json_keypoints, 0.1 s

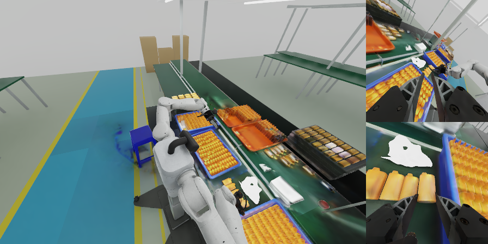R 328 -303 51, 58 -26 -77, -8 -96 27, 40. L 441 160 332, 13 -91 -40, -72 -36 60, 21. Camera -131 -337 1024, 34 67 -67, 89 -45 0
{"right": {"points": [258.4, -271.7, 143.1, 330.5, -274.6, 42.7, 325.8, -332.1, 58.8]}, "left": {"points": [425.9, 269.0, 379.9, 426.4, 152.7, 344.1, 456.0, 167.7, 319.4]}}

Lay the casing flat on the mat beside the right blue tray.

{"right": {"points": [268.2, -277.0, 142.3, 329.5, -299.5, 41.1, 328.5, -318.7, 46.7]}, "left": {"points": [426.0, 268.9, 380.1, 425.9, 152.3, 344.7, 456.2, 167.7, 319.4]}}
